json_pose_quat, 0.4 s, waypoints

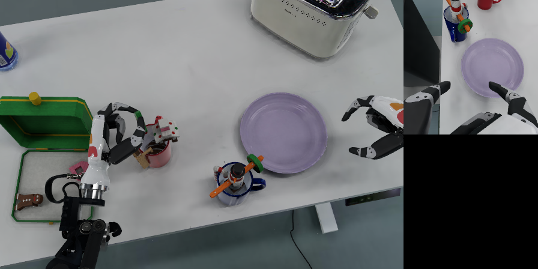R 403 -322 183, 7 67 -74, 100 -5 4, 54, tips -7 93 205, -9 170 211, -16 119 145, -37 124 145, -55 128 144. L 509 69 177, 29 -94 19, 95 30 5, 20, tips -16 124 184, -11 172 183, 1 134 131, 21 141 129, 39 150 128. Camera 148 9 948, 37 -7 -93, -18 -98 0
{"right": {"position": [0.403, -0.322, 0.183], "rotation": [0.235, -0.670, -0.648, -0.276], "gripper": 0.054, "thumb": [-0.007, 0.093, 0.205], "index": [-0.009, 0.170, 0.211], "middle": [-0.016, 0.119, 0.145], "ring": [-0.037, 0.124, 0.145], "little": [-0.055, 0.128, 0.144]}, "left": {"position": [0.509, 0.069, 0.177], "rotation": [0.633, 0.392, 0.502, -0.440], "gripper": 0.020, "thumb": [-0.016, 0.124, 0.184], "index": [-0.011, 0.172, 0.183], "middle": [0.001, 0.134, 0.131], "ring": [0.021, 0.141, 0.129], "little": [0.039, 0.150, 0.128]}}

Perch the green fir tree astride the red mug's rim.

{"right": {"rotation": [0.234, -0.672, -0.646, -0.275], "gripper": 0.060, "thumb": [-0.007, 0.094, 0.205], "index": [-0.009, 0.169, 0.211]}, "left": {"position": [0.519, 0.067, 0.163], "rotation": [0.633, 0.393, 0.502, -0.439], "gripper": 0.000, "index": [-0.011, 0.172, 0.184]}}
